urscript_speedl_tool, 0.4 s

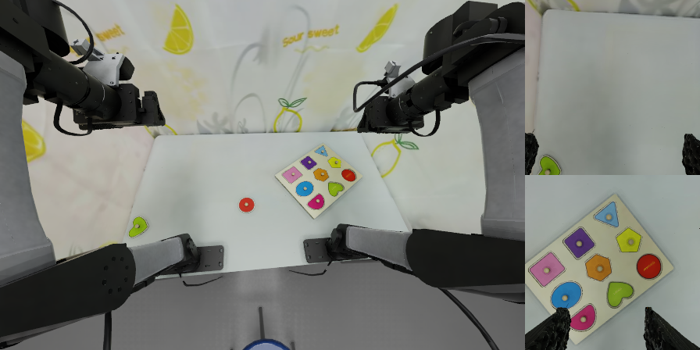R 290 299 313, 1 92 40, 100 0 -2, 48. L -268 269 285, -3 88 48, 99 -2 10, 94. Camera 586, 3 87 49, 100 -3 0

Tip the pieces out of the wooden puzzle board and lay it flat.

speedl(in_tool([-0.072, 0.017, 0.085, -0.15, -0.22, 0.38]), a=5) # right
rq_move(145) # right
speedl(in_tool([0.033, 0.001, -0.054, 0.01, 0.16, 0.00]), a=5) # left
rq_move(0) # left
